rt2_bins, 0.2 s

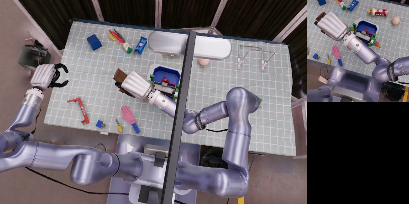R 298 181 354, -21 68 -70, 28 73 62, 21, tips -27 95 110, -47 112 135, -41 79 80, -55 82 68, -71 77 58. L 325 427 342, 32 -64 -70, 94 14 31, 32, tips 10 100 122, 30 122 149, 33 77 94, 46 80 80, 63 78 73. Camera 20 15 1177, 28 4 -96, 14 -99 0

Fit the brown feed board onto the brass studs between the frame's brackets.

0 125 116 114 113 131 134 255 128 128 128 128 128 128 128 128 128 128 128 128 128 128 128 126 142 117 140 119 130 161 128 128 128 128 128 128 128 128 128 128 128 128 128 128 128
